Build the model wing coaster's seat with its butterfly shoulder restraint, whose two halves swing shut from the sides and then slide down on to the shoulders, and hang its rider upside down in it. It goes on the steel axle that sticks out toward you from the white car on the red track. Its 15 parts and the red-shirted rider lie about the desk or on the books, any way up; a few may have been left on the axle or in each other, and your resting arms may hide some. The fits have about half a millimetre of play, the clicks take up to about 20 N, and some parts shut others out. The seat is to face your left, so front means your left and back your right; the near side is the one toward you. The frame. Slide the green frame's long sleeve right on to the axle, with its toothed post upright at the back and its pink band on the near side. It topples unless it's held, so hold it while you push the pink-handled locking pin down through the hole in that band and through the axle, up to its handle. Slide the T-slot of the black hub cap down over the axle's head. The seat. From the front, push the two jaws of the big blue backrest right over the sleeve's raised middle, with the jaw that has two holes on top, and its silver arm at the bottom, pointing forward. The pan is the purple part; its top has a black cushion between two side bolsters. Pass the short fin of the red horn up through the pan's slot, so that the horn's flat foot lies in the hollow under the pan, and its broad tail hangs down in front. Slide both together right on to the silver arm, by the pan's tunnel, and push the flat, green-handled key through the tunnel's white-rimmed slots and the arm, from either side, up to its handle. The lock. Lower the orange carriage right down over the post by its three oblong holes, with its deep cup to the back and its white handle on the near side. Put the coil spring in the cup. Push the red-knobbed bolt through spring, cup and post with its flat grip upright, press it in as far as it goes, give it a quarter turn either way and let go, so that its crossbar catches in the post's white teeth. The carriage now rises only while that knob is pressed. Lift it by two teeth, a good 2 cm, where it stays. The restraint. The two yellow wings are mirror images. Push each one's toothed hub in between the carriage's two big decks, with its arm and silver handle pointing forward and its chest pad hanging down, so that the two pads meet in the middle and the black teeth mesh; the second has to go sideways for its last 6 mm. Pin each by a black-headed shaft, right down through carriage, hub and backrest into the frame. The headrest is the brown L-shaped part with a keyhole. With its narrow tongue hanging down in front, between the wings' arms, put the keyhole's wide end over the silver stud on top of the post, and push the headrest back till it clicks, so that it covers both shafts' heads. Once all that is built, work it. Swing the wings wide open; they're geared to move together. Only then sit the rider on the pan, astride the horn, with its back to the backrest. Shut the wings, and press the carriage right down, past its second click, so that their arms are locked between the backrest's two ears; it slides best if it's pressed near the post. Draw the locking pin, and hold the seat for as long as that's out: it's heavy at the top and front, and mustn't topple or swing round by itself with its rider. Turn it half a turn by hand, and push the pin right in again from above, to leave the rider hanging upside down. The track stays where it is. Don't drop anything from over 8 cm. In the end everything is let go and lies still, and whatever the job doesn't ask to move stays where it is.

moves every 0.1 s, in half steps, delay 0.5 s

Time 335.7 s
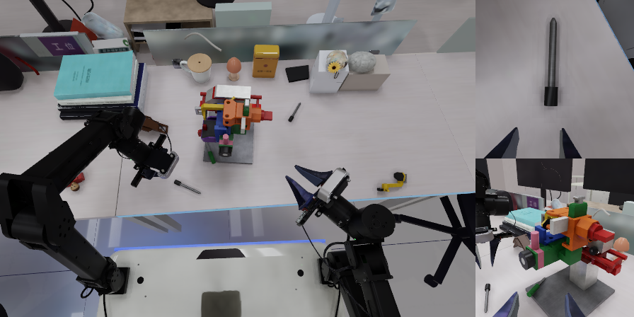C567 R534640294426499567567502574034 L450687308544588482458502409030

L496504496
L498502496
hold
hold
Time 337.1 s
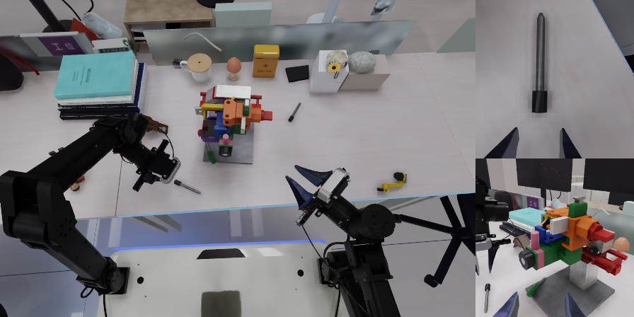C567 R534640294426499567567502574034 L450693305542588480457500410030

L512510503
L512510501
L512512499
L512512501
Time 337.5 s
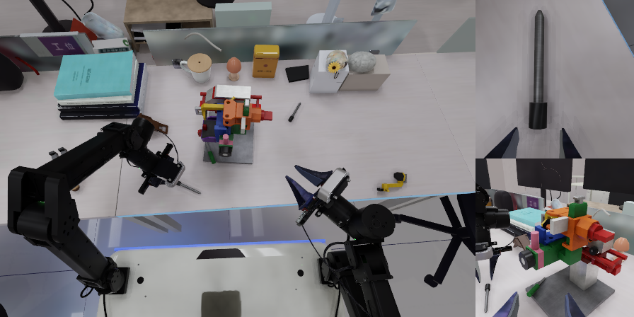C567 R534640294426499567567502574034 L452698305542589481457501410030

L512512501
L510506501500498496470
L508502502500498496470
L508500502500498496485
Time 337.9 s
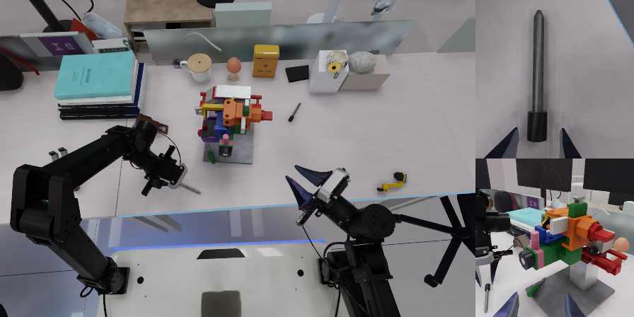C567 R534640294426499567567502574034 L453700304542589481457501410030

L506498502500498496488
L506498502500498496488
L506500502500500496488
L504500500
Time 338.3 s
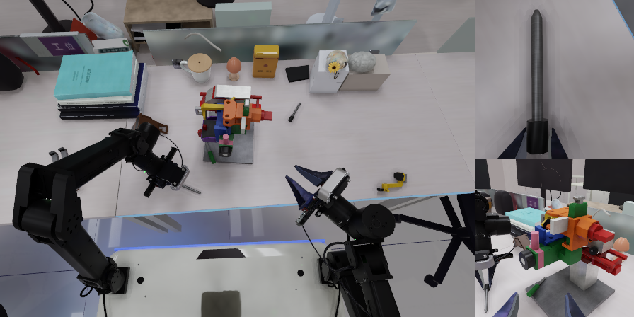C567 R534640294426499567567502574034 L454702304542589481457501410014

hold
hold
hold
L500470500
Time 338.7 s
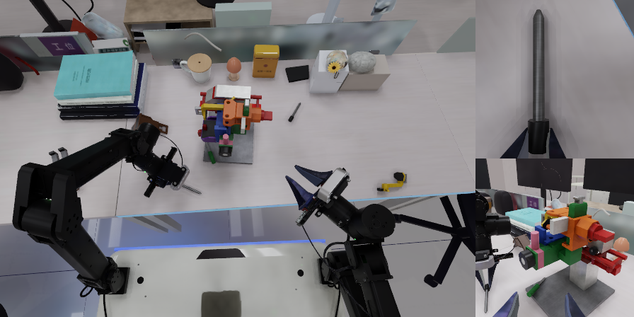C567 R534640294426499567567502574034 L455702304544588481457502410014

L500440500
L502424506508506502490
L501426510516514507490
L503448516521522513490
L503466520527526517490
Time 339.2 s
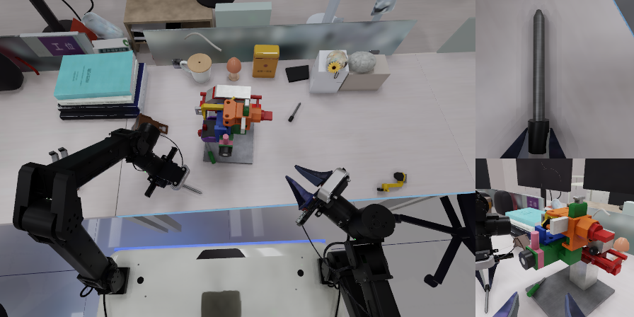C567 R534640294426499567567502574034 L455699304544588481457502410014

L503474524529528518490
L502472530533528518490
L504468532533526518490
L508464534535526518490
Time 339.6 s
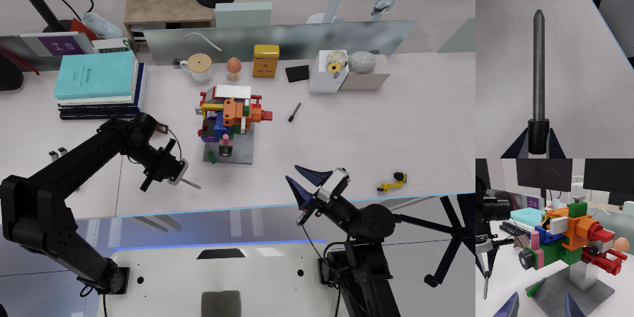C567 R534640294426499567567502574034 L456687307539591487449509414014

L508460534535526518490
L508456536535526518490
L510452535535526518490
L510448535537526518490
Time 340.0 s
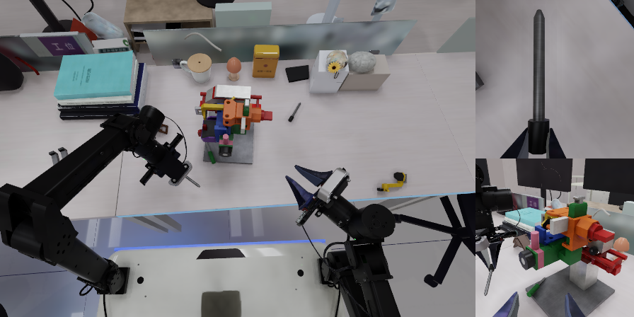C567 R534640294426499567567502574034 L458683311530595496436517425014

L512444535537524518490
L512440535537524520490
L512436533537522520490
L512432531539522520490
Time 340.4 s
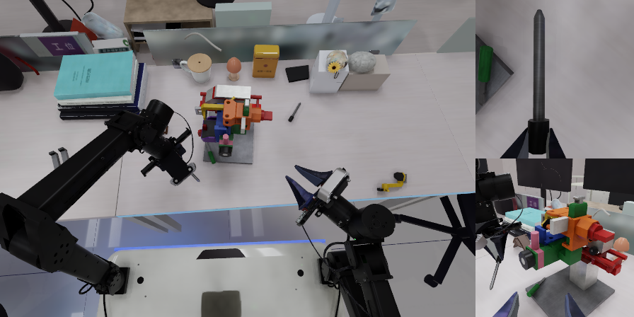C567 R534640294426499567567502574034 L461676317521597510422523442014

L515426529539520518490
L515420529541520518490
L517414527541518518490
L519410527541516520490
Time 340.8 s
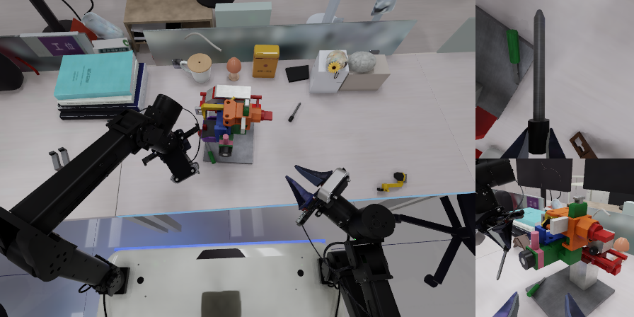C567 R534640294426499567567502574034 L464667322514595527411524461014

L523404527541516520490
L523400529543514520490
L530394532543512520490
L538388536543510520490
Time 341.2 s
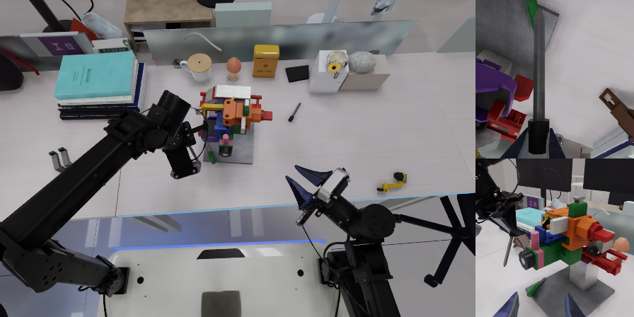C567 R534640294426499567567502574034 L469652326510587548404521482014

L552394543539508520490
L558402547535506518490
L562422545531502518490
L560432539529500516490
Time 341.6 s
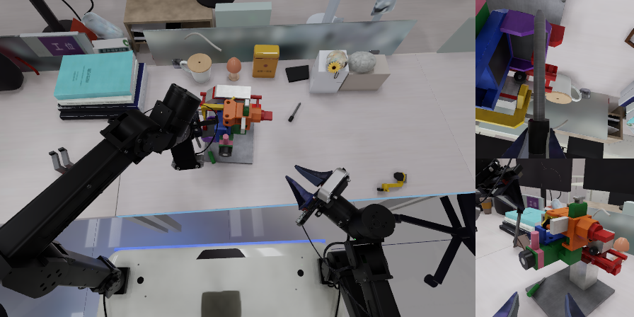C567 R534640294426499567567502574034 L475636330508576564401514496014

L539458526521498513490
L515480515516496509490
L501488510512496505490
L503484512512496503490
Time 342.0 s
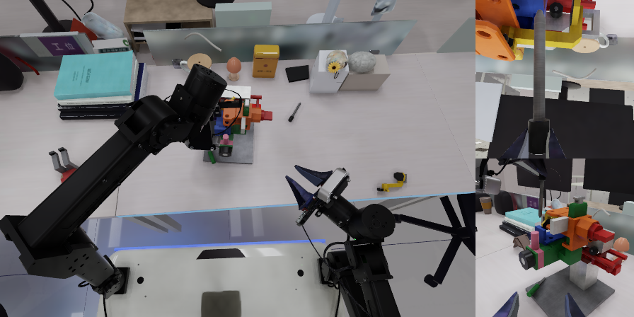C567 R534640294426499567567502574034 L491618339507560580400504506014

L508484508512496503490
L508486508512496503490
L504486508510496501490
L496486508508494500490
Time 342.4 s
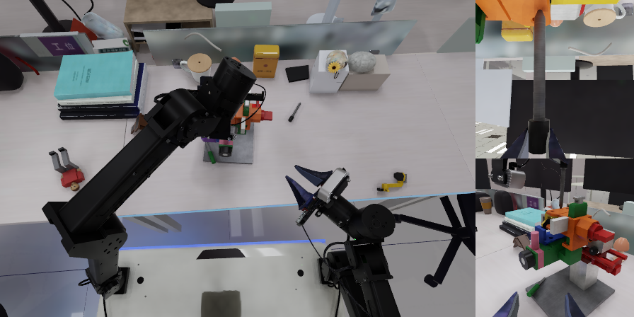C567 R534640294426499567567502574034 L496616341505556583400498507014

L494486508508494500490
L494486506508494500490
L494486506508494500490
L492486506506496500490
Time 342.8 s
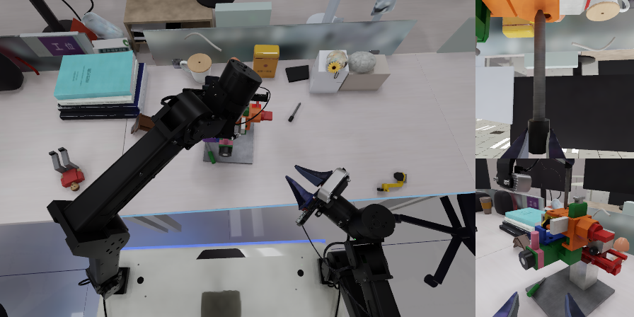C567 R534640294426499567567502574034 L499616342506554584400497509014

L494488504
L496490502
L496492502
L498494502
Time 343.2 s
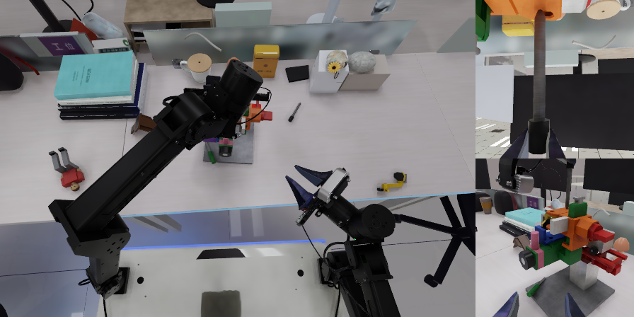C567 R534640294426499567567502574034 L499616342505552585400497508014

hold
hold
hold
hold
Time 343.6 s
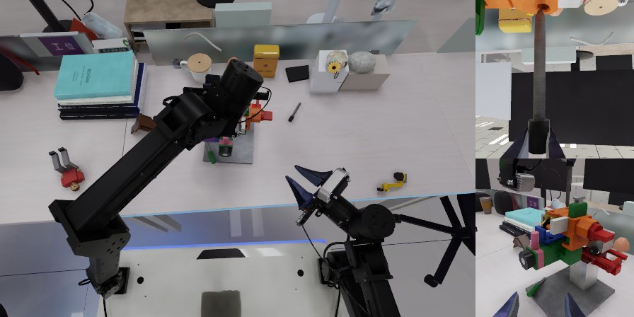C567 R534640294426499567567502574034 L498615343504551586400496507014

L500502500
L502506502502500502490
L502506502
hold
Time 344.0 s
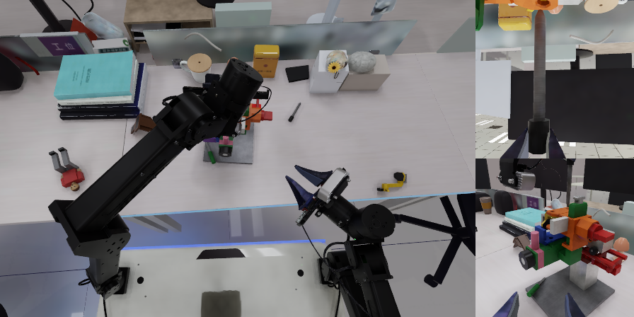C567 R534640294426499567567502574034 L498615343504551586400496507014

L498500500
L498504500
L500508500
L500506500
L498506500
L498506500
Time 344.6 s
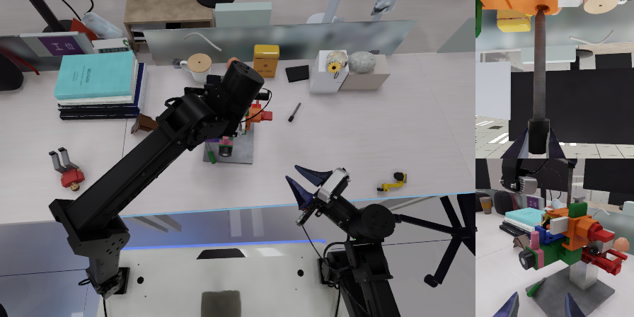C567 R534640294426499567567502574034 L498616343503550586400495507014

L500508500
L502508500
L502506500
L502508500
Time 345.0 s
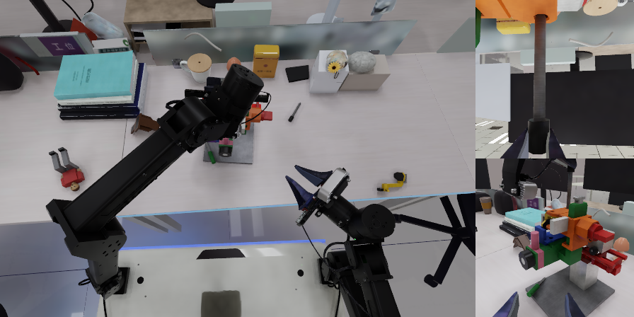C567 R534640294426499567567502574034 L498618343503550586400495506014

L502510500
L502508498
L502508498
L500510500
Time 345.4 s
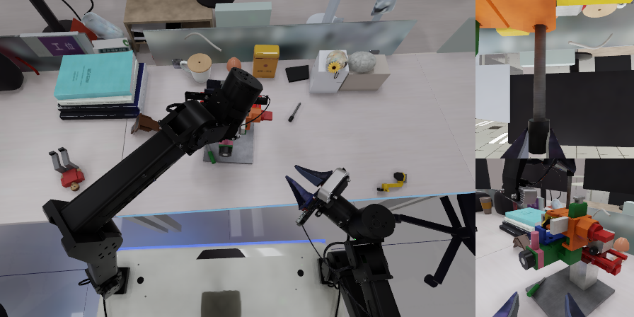C567 R534640294426499567567502574034 L498620343503550586400495506014

L500514500
L502514500
L502512498
L502514498
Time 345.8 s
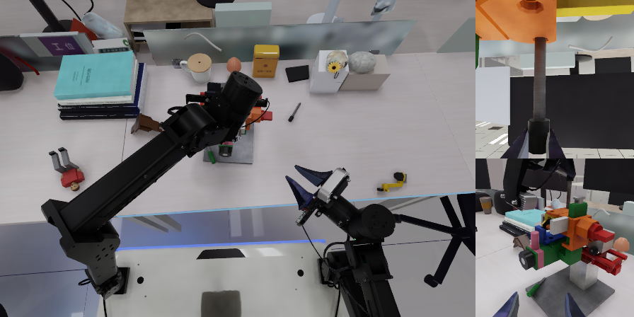C567 R534640294426499567567502574034 L498622343503550586400495506014

L502516500
L502516500
L502516498
L502514498
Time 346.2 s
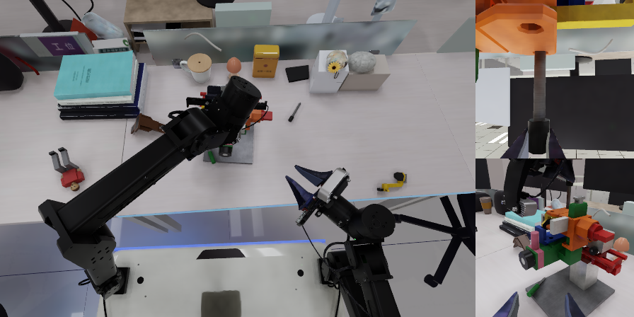C567 R534640294426499567567502574034 L498625343503550587400495506014

L502514500
L502516500
L504518498
L504518498
